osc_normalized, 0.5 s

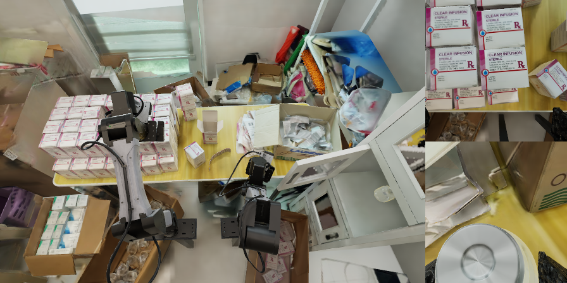R 268 -252 40, 72 -38 -59, -46 -89 0, 66. L 278 197 322, 50 1 -87, -1 -100 -2, 94. Camera -135 -36 960, 50 1 -87, -2 -100 -2

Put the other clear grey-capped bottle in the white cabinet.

[0.001, -0.003, 0.000, 0.000, -0.003, -0.005, 0.03, 0.000, 0.000, 0.000, 0.000, 0.000, 0.000, -1.00]
